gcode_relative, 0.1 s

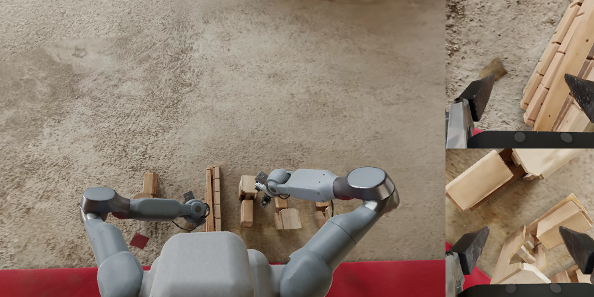R 354 -268 210, 0 0 -100, 77 -63 0, 85. L 308 93 160, 17 6 -98, 38 -92 1, 82. Camera 53 -30 1453, 43 -2 -90, -4 -100 0

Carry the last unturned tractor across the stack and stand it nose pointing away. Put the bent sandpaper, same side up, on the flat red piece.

T1 G91 G1 X0.2 Y14.8 Z1.1 A0.1 B0.3 C4.1 S84.9
T2 G91 G1 X-7.5 Y8.9 Z-2.1 A0.0 B0.2 C1.6 S82.7
